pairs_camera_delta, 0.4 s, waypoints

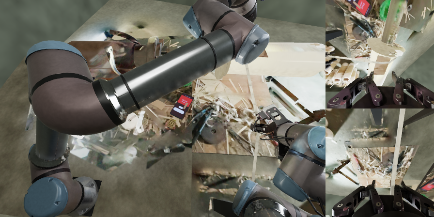R 428 77 649, 12 -3 99, -99 -7 12, 50. L 333 -278 578, 57 16 80, -12 -95 28, 61. Camera 744, -7 -48 -88

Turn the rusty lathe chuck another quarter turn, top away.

R: position x=+0 y=+0 z=+0 rotation rx=-0.1 ry=+0.0 rz=+0.0 grip=-1 | L: position x=-140 y=-10 z=-10 rotation rx=-8.0 ry=-16.0 rz=-23.9 grip=+1
